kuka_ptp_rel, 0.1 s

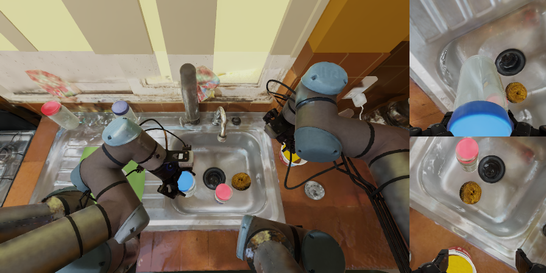R joints 76 -112 130 -111 -92 46, 345 -260 178, 3 -5 -100, 87 50 0, 88. L joints 38 -110 148 -144 -118 61, 204 53 123, -24 -47 -85, 90 -44 -1, 71. Camera 75 3 754, 44 -2 -90, -1 -100 1

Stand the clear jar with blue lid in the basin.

L: PTP_REL {A1 -0.65, A2 4.33, A3 0.42, A4 -4.88, A5 0.04, A6 -0.35}
L: GRIP(31.0)
